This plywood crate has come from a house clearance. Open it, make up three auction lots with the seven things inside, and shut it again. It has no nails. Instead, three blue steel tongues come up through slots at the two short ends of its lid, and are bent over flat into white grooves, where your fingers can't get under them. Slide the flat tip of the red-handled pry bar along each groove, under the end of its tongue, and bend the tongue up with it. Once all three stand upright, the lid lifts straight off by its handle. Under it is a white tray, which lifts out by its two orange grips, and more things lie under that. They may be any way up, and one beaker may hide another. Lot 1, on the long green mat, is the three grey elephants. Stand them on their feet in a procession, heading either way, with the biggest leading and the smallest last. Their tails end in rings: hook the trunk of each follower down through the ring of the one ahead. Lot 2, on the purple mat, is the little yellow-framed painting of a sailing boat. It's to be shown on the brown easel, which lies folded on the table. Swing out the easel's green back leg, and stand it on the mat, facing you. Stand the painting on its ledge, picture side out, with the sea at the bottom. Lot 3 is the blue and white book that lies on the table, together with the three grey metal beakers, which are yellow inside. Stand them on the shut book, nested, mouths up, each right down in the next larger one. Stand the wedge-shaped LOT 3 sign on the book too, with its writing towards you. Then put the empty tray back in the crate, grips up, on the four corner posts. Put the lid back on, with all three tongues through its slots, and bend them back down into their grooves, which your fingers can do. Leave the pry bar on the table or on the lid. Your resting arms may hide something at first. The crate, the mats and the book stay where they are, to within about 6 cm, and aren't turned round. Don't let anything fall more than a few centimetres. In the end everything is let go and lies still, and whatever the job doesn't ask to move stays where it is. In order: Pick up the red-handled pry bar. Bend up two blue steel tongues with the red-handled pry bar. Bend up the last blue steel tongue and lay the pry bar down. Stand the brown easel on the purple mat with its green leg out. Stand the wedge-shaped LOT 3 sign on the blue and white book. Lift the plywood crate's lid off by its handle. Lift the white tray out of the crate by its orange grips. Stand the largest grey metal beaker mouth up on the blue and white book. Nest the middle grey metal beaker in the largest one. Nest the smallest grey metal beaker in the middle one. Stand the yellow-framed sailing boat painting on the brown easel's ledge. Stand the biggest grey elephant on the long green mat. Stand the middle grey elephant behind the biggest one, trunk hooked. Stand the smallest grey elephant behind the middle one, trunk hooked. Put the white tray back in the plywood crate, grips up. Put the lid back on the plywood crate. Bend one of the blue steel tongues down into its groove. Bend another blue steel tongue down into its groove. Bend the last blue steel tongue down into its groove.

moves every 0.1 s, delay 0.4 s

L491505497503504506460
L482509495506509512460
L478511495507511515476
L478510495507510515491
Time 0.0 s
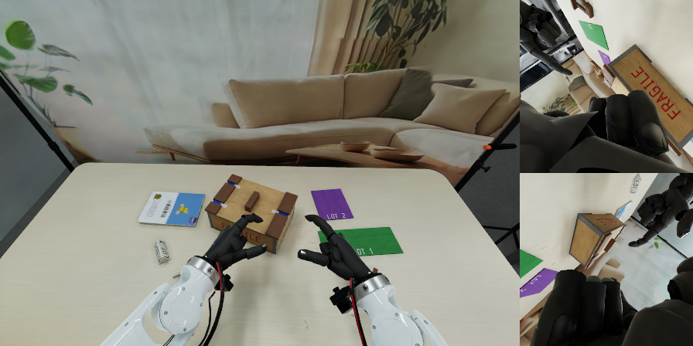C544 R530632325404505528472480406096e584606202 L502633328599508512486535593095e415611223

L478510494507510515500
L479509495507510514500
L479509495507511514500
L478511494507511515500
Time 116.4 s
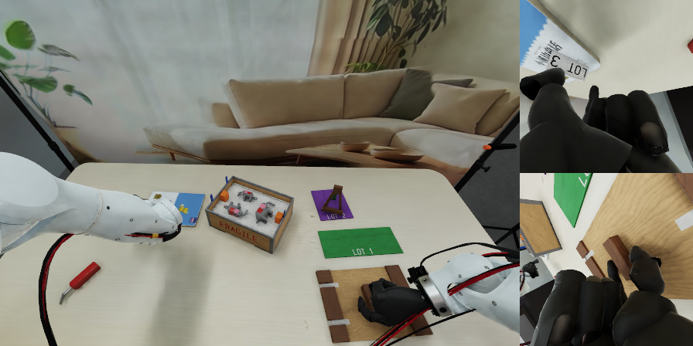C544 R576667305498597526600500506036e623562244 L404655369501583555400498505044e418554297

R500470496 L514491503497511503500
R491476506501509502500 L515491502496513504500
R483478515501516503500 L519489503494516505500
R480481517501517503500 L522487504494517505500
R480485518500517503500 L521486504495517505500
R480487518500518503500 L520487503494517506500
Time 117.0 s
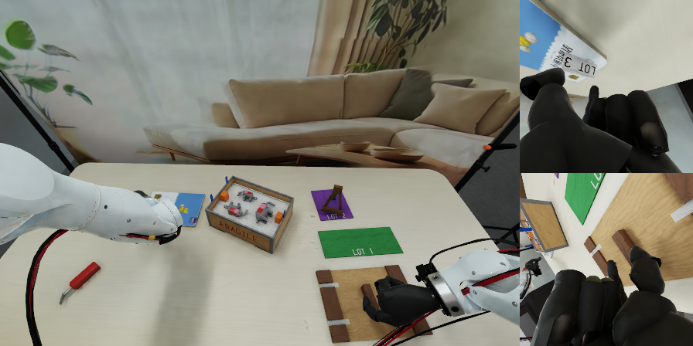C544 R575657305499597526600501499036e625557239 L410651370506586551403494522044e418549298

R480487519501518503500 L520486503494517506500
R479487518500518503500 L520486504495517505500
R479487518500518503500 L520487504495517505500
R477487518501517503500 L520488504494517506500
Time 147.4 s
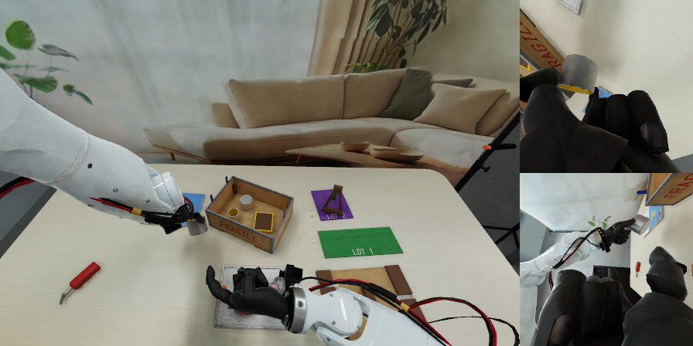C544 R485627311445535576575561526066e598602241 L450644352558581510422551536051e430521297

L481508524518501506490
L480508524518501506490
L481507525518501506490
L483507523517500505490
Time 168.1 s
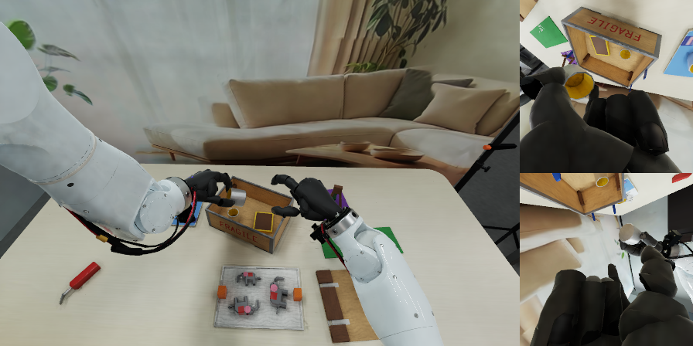C544 R513611348404525509503543410054e571616234 L478620355576564500476528593041e441511294

L476497517499499519490
L476499517499499518490
L476500517498499518490
L477504517498500518490
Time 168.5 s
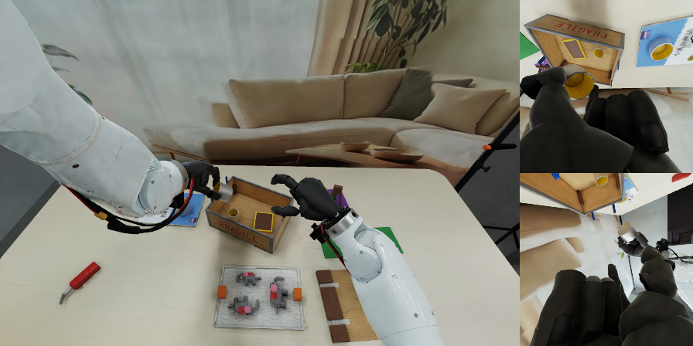C544 R513611348404525509503543410054e571616234 L469619360559581499469523592041e447507291

L477507517499500518490
L476513516498499519490
Re506499501 L476517516498499519490e506521511
Re506498501 L479522515498500517490e501526513
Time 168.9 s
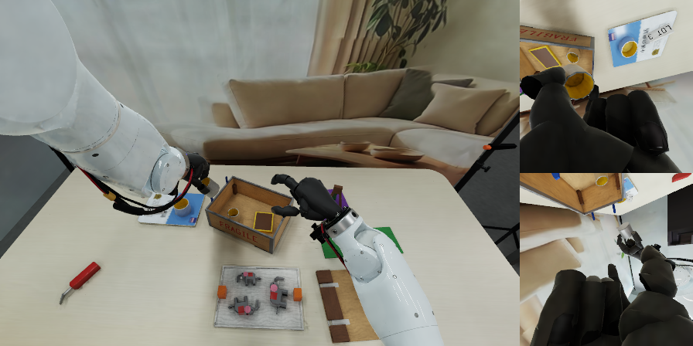C544 R513611348404525509503543410054e571616234 L458620367531595497463516592041e455508291

L484525513498499513490
L487523510499500511490
L489518509500500509490
L490515507499500507490e495517507
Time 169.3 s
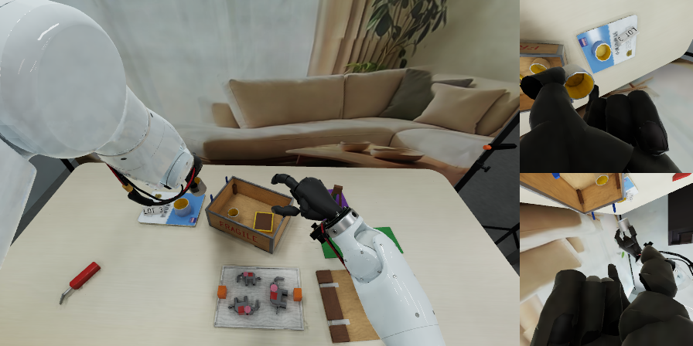C544 R513611348404525509503543410054e572616234 L448627373505600494459508591041e460515294

L493512506499500506490e492514506
L495510504500499504490
L498509503
L497507503500500503490
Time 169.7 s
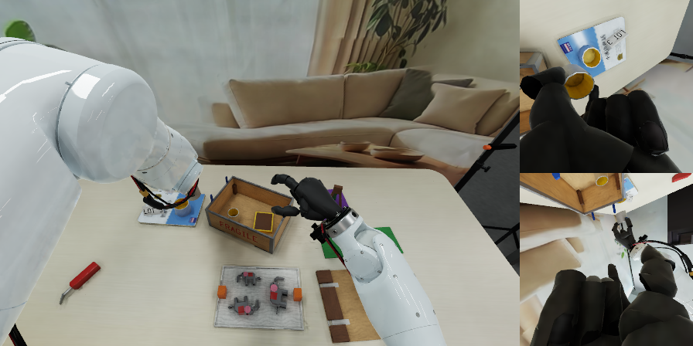C544 R513611348404525509503543410054e572616234 L443635377490599492458503591041e461524298

L495506503500500503490
L496506503500500503490e493507503
L496506503499500503490e492507503
L499505502
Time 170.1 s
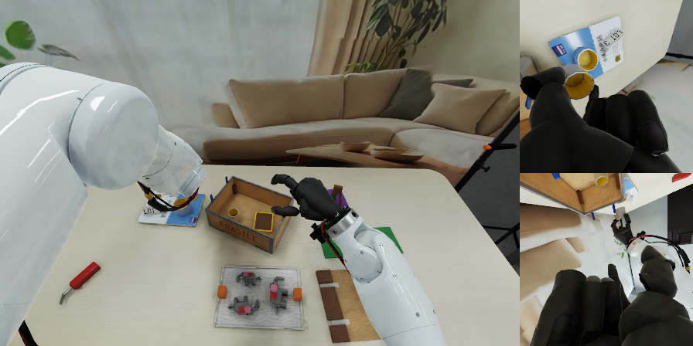C544 R513611348404525509503543410054e573616234 L442639378485599492457501590041e459529299

L500503501
hold
hold
hold
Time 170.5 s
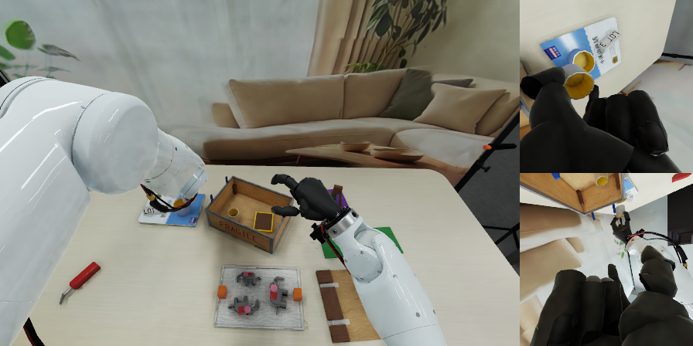C544 R513611348404525509503543410054e573616234 L440641379482598491458501591041e458531300

hold
L488505503501508500490
L477511505500515500490
L477510499499509501490
L483510500499507500490
L486511502500510500490
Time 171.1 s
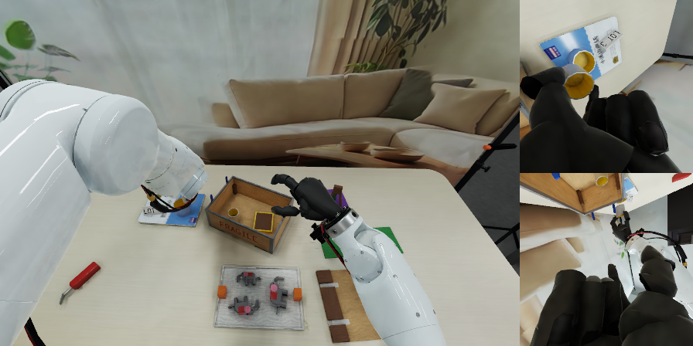C544 R513611348404525509503543410054e573616234 L440641381482598493463500593041e457532301

L485508500500506500490
L494506500
L499504501
L500505500
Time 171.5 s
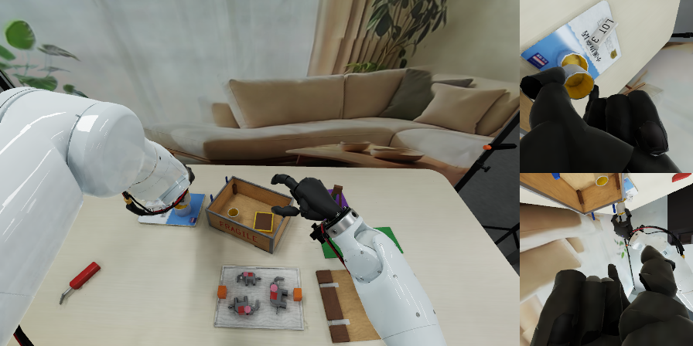C544 R513611348404525509503543410054e573616234 L432646381481598495478500598041e452535302

L500504500
L499504500
L499505500
L499507500
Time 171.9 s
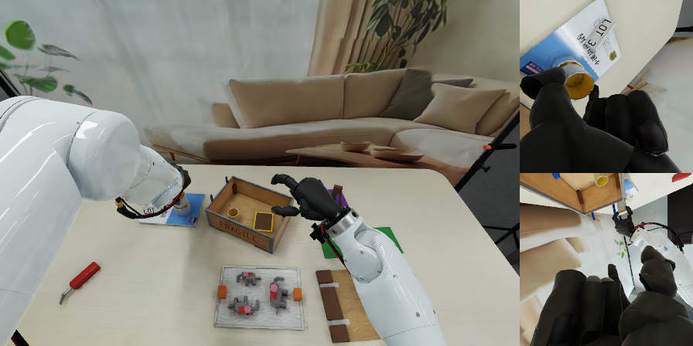C544 R513611348404525509503543410054e573616234 L430648381481598495480501598041e451537302

L499507501
L499507501
L500507500
L499507500
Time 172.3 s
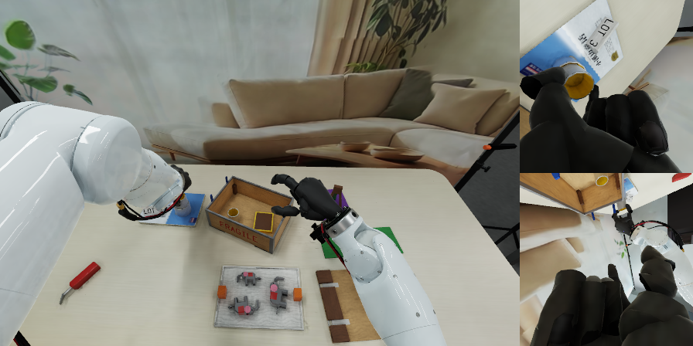C544 R513611348404525509503543410054e573616234 L430650381481598495480501598041e450539303

L499507500
L499505500
L500502500
hold
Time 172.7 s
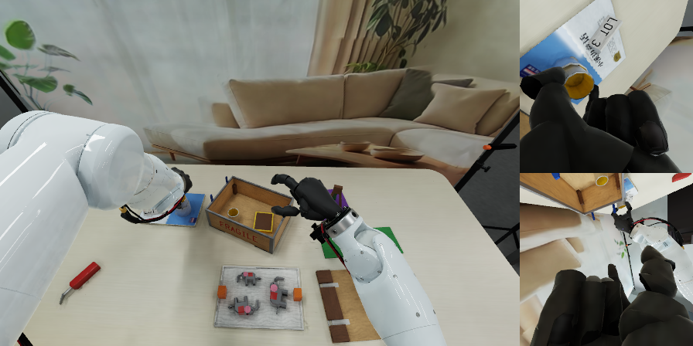C544 R513611348404525509503543410054e573616234 L430653381481598495480501598041e450542303

hold
hold
L499500500500500501516
L500500500500500501516
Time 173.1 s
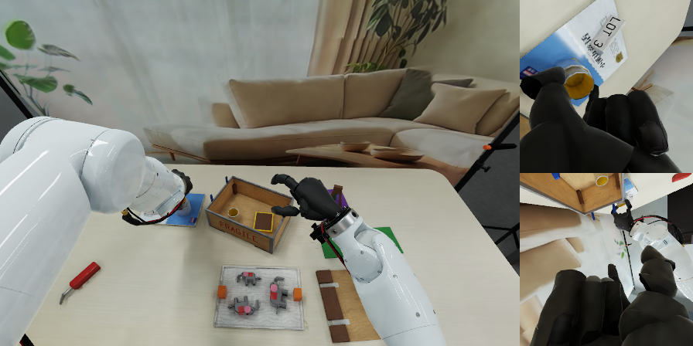C544 R513611348404525509503543410054e573616234 L430655381481598495480501598041e450543303

L500500500500500500508
hold
hold
hold
hold
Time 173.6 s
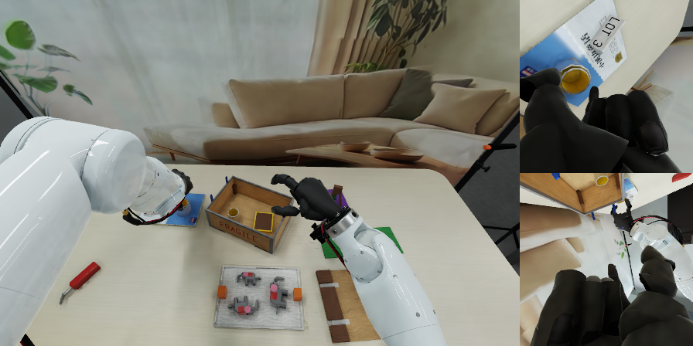C544 R513611348404525509503543410054e573616234 L430654381480598495480500598050e450543303

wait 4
R513493496 L503487501500500500506
R525485492 L506475501500500500506
R529485491 L507471502
R528486490 L513473498499497499500
R530486490 L520473496499495497500
R529486491 L523474497500496497500
